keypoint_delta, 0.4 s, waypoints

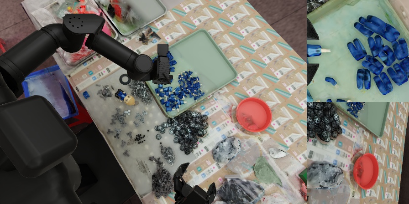R 186 894 -38, 50 60 63, 78 0 -62, 108. L 39 1063 381, 2 99 14, 100 -1 -3, 37. Camera 1117, 0 97 25, 100 0 0

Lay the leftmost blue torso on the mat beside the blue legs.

L499530504493501500503499500
